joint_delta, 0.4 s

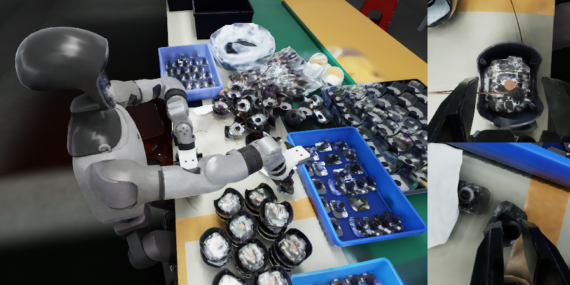R joints -85 -17 33 73 53 61 -14, 435 -135 65, 47 -9 -88, 10 -98 15, 16. L joints -72 40 -68 -33 -66 68 -8, 163 -27 62, -8 -47 -88, -99 16 1, 55. Camera 105 -407 697, 21 61 -77, 94 -33 0

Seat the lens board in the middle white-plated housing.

R465480510491541540487491 L485509526489466518502501
